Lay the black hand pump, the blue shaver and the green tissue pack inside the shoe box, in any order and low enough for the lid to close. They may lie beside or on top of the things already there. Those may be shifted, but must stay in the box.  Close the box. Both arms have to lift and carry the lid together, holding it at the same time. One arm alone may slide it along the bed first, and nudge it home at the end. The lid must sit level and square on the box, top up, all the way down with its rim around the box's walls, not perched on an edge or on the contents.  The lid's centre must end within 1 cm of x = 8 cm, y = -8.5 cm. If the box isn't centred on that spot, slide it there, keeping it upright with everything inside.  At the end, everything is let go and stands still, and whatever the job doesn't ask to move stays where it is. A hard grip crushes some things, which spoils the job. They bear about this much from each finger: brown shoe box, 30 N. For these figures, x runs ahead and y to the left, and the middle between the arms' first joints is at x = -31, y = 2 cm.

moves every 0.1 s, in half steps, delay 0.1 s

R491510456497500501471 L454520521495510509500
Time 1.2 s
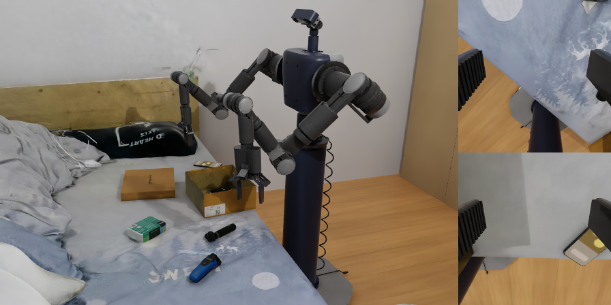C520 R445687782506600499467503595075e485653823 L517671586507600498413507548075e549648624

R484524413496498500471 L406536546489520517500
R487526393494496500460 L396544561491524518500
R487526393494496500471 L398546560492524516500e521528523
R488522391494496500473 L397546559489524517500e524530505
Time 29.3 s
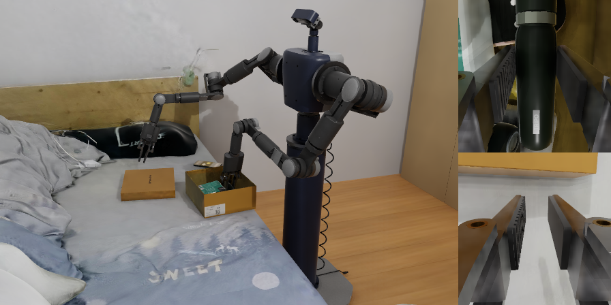C520 R380715794470592475407466486018e478634850 L498722725490596526592500539032e561662646

L503502503502500501511
hold
hold
hold
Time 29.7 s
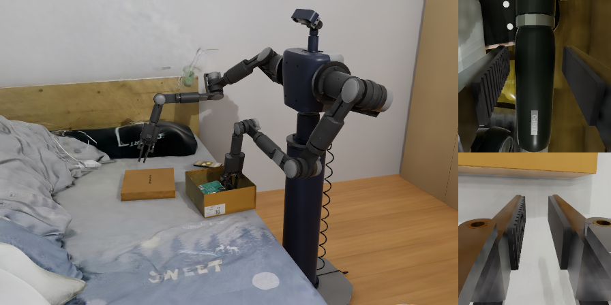C520 R380715794470592475407466486018e479635849 L499722725490596526592499538042e561662647

hold
R500528496 L500450500
R501560492 L500400500
R507554477 L491382501
R511540466 L486384497502498501500
R509518441500494500500 L456418470506478502496
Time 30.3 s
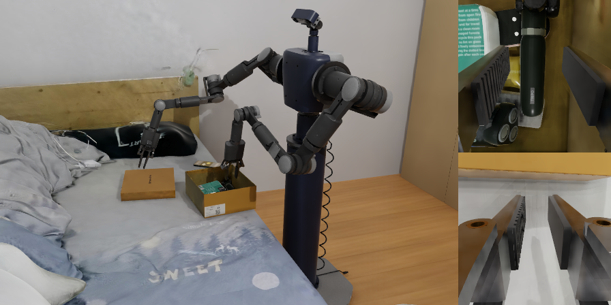C520 R380724790469592475407465486018e479637845 L499701724491596527592498540042e556657646

R509504424500490500500 L425450448509460504500
R510500412500490500500 L415482432513448499495
R512500412500490500500 L405496424516442497492
R513498409498488499500 L401500418516440497490e497498456
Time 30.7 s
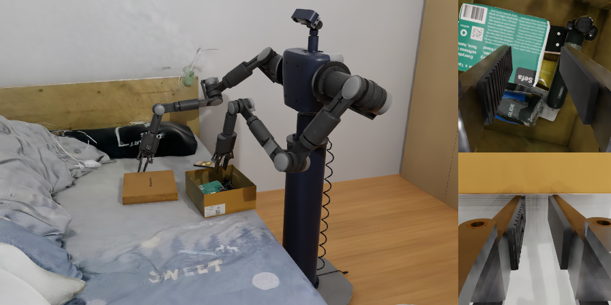C520 R382725775471592474408465480018e477639836 L481694712480593531572492569035e552654641

R515498409498488499500 L401502416516440497490e490492452
R517498408500488500500 L397502410516438497490
R519498411499488502500 L402502414516440497490
R520498412497488501500 L405506422516442497490e486482469
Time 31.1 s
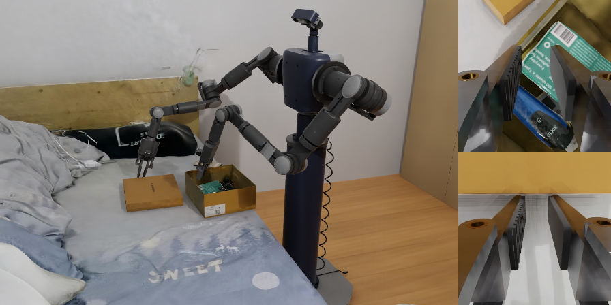C520 R385725757474592471410465472018e475639826 L460695695468590530533481592018e551653634

R523500417500488500500 L407512422516440497493e481476465
R517496444501490498500 L409538417511440498495
R509494469499494497500 L418562429514440497500
R522496504498496482531 L428578437517440496500
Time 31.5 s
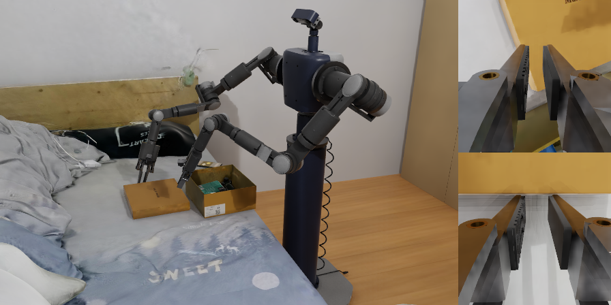C520 R388725745476592469412466466018e474638818 L440702679457587523488469594011e549651630

R540500526499494470530 L431582440517442496500e487486495
R532498523498498471538 L450562456511458498500e481478482
R527500512498498476522 L464538461503472499500
R515498501499498487513 L484520481501486498500
